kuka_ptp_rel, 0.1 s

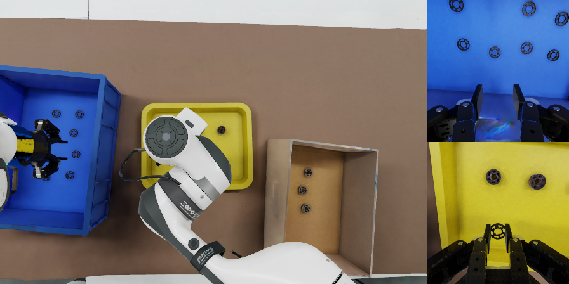R joints 45 29 -3 -89 4 119 35, 490 74 80, -3 5 -100, 12 -99 -5, 23. L joints -2 -9 -9 -131 -6 124 -92, 493 369 130, 0 -7 -100, 100 1 0, 40. Camera 457 2 862, 8 -4 -100, 0 -100 4

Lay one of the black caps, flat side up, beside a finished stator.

R: PTP_REL {A1 0.06, A2 0.22, A3 -0.03, A4 0.04, A5 -0.15, A6 0.07, A7 -0.16}
R: GRIP(0.0)
L: PTP_REL {A1 0.02, A2 0.57, A3 0.05, A4 -0.23, A5 -0.01, A6 0.60, A7 0.14}
L: GRIP(39.8)
